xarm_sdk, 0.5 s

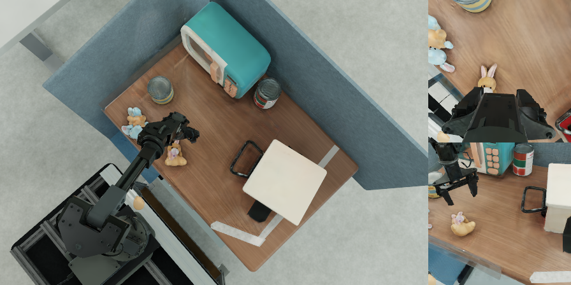R 251 99 78, -1 -1 -100, 84 -54 0, 49. Camera 213 -75 947, 11 13 -99, 76 -65 0
arm.set_servo_cartesian([251.1, 98.7, 78.3, 179.8, 0.8, 57.0])
arm.set_gripper_position(807)

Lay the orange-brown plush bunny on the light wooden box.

arm.set_servo_cartesian([223.1, 96.9, 61.4, 180.2, 1.1, 56.8])
arm.set_gripper_position(827)
